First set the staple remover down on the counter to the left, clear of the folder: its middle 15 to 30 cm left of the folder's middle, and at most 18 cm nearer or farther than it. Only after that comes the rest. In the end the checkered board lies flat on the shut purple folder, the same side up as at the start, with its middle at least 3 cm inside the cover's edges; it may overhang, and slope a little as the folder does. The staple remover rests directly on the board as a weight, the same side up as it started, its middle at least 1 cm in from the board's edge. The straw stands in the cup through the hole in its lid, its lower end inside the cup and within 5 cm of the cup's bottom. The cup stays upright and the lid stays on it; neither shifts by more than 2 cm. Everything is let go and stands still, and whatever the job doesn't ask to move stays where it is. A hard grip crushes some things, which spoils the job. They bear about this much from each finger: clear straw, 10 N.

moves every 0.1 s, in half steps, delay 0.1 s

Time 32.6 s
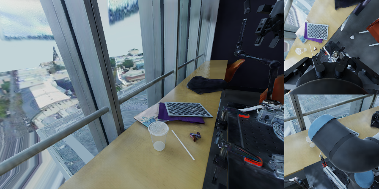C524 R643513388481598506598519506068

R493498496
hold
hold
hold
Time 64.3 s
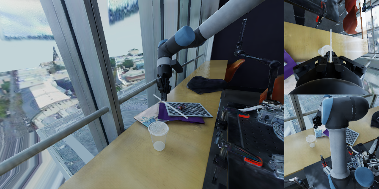C524 R520559363485577438445442440008

hold
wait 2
R501500498500496504500
R499500497499492511500
R499498497501486516500
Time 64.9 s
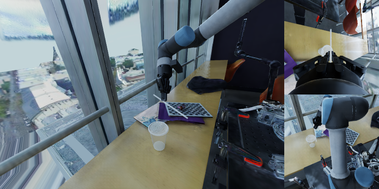C524 R520559363485577438447441439008

R498498499500482521500
R499498497501478523500
R499498497502476530500
R498498495503472533500
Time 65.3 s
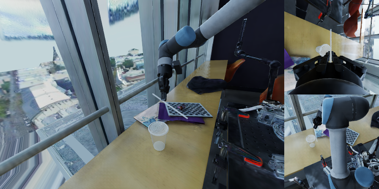C524 R519558363482575436463435434008

R497498496503470538500
R497496496504468539500
R499496497505468541500
R499496497508466545500
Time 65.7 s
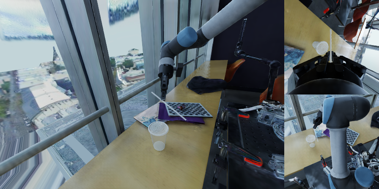C524 R519557362477572434492431428008

R496496498509466548500
R496494498509464548500
R496492498511466547500
R496492498511466547500
